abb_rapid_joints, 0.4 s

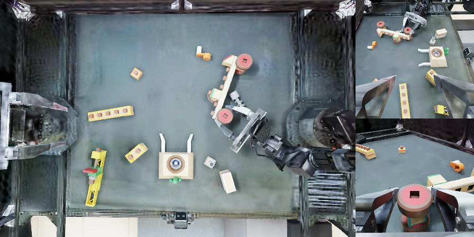R joints 26 11 65 68 -69 -12, 35 -141 74, 58 77 -28, 80 -60 -1, 49. L joints -1 -61 40 1 58 -1, 0 252 307, -1 -78 -62, -100 2 0, 60. Camera -1 1 700, 4 2 -100, 1 -100 -2
T_ROB_R: MoveAbsJ [26.0,10.9,65.0,67.7,-69.1,-12.4], vmax, fine, tool0;
T_ROB_R: g_MoveTo 49.3;
T_ROB_L: MoveAbsJ [-0.9,-60.5,40.4,0.7,58.2,-0.8], vmax, fine, tool0;
T_ROB_L: g_MoveTo 60.2;

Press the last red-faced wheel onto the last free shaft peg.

T_ROB_R: MoveAbsJ [26.0,10.6,65.0,67.8,-69.0,-12.7], vmax, fine, tool0;
T_ROB_R: g_MoveTo 60.6;
T_ROB_L: g_MoveTo 60.5;
